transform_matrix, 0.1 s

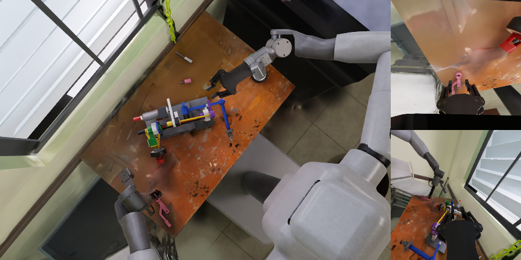R 437 -108 289, 31 95 -3, 89 -27 37, 22. L 367 311 51, -17 0 -99, -18 -98 4, 41. Camera 368 78 1330, 3 -6 -100, -78 -62 1
right matrix: -0.342 0.889 0.305 0.437 0.136 -0.275 0.952 -0.108 0.930 0.367 -0.027 0.289; gripper: 0.022
left matrix: 0.968 -0.182 -0.172 0.367 -0.186 -0.983 -0.004 0.311 -0.168 0.036 -0.985 0.051; gripper: 0.041

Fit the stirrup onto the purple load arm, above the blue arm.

right matrix: -0.340 0.889 0.306 0.436 0.136 -0.276 0.951 -0.109 0.931 0.365 -0.027 0.289; gripper: 0.020
left matrix: 0.968 -0.183 -0.171 0.367 -0.186 -0.983 -0.004 0.311 -0.168 0.036 -0.985 0.051
